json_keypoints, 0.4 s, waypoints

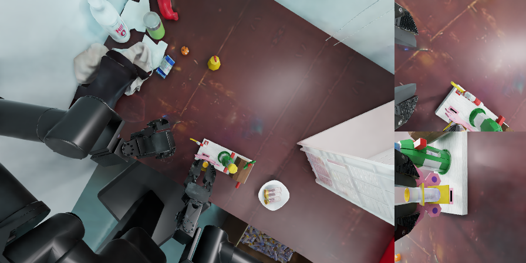R 323 76 112, 57 27 -77, -43 90 -1, 22. L 298 249 152, 39 -18 -90, -42 -91 0, 57. Camera 406 224 778, -4 -4 -100, 77 -63 0
{"right": {"points": [254.0, 43.8, 205.1, 332.0, 56.9, 112.4, 314.0, 94.9, 112.1]}, "left": {"points": [251.8, 270.5, 260.1, 282.2, 214.3, 151.5, 314.4, 284.2, 151.5]}}

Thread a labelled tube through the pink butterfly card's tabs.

{"right": {"points": [253.4, 45.7, 198.6, 328.6, 63.3, 105.4, 315.8, 91.3, 105.5]}, "left": {"points": [251.8, 270.5, 260.1, 282.0, 213.8, 151.5, 314.7, 284.8, 151.6]}}
